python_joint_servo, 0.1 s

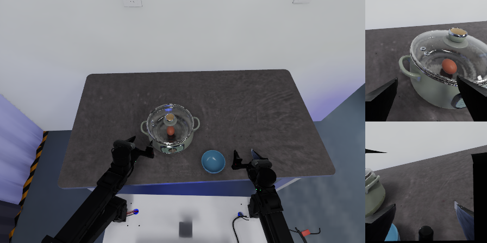R joints 7 0 1 -11 -3 14, 236 -267 128, 96 17 -22, 11 -96 -27, 91. L joints -21 39 21 1 -2 -5, 284 201 174, 88 -33 -36, -31 -95 10, 84. Camera -122 46 986, 53 -3 -85, -3 -100 2
right.servo_j([0.125, 0.003, 0.019, -0.186, -0.055, 0.253])
right.gripper.move(0.091)
left.servo_j([-0.365, 0.679, 0.369, 0.013, -0.036, -0.082])
left.gripper.move(0.084)

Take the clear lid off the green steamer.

left.servo_j([-0.442, 0.872, 0.557, -0.081, -0.069, -0.047])
